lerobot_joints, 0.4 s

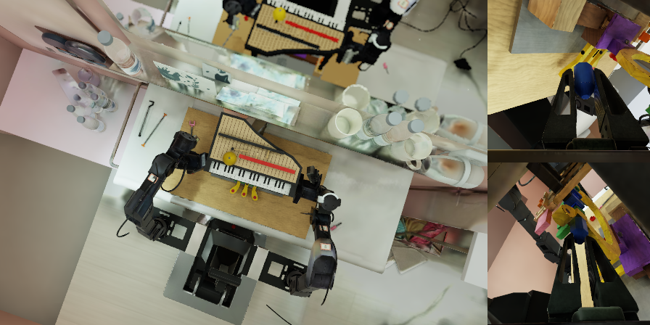R joints 13 113 -70 -52 80 51, 367 -71 241, -6 100 0, 71 4 -70, 8. L joints -10 108 -106 67 -38 -47, 336 170 178, 14 -67 -73, 46 -60 65, 16. Camera 329 46 1296, 6 2 -100, 36 -93 0
{"right_j1.pos": 13.0, "right_j2.pos": 113.1, "right_j3.pos": -69.6, "right_j4.pos": -51.7, "right_j5.pos": 79.6, "right_j6.pos": 51.3, "right_grip.pos": 8, "left_j1.pos": -10.3, "left_j2.pos": 108.1, "left_j3.pos": -106.2, "left_j4.pos": 66.7, "left_j5.pos": -37.9, "left_j6.pos": -47.4, "left_grip.pos": 15}

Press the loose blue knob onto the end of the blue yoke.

{"right_j1.pos": 13.4, "right_j2.pos": 113.1, "right_j3.pos": -69.3, "right_j4.pos": -52.3, "right_j5.pos": 79.5, "right_j6.pos": 51.8, "right_grip.pos": 8, "left_j1.pos": -9.1, "left_j2.pos": 107.8, "left_j3.pos": -104.0, "left_j4.pos": 62.6, "left_j5.pos": -44.1, "left_j6.pos": -31.4, "left_grip.pos": 0}
